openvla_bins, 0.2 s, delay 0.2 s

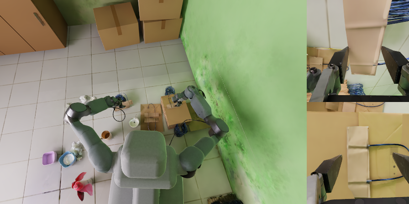R 197 4 1422, -33 29 90, -23 -95 22, 73. L -293 20 1499, 27 7 96, -34 -93 16, 47. Camera 1550, 2 -40 -92

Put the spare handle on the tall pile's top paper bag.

112 129 125 129 126 126 186 143 130 121 127 130 130 92
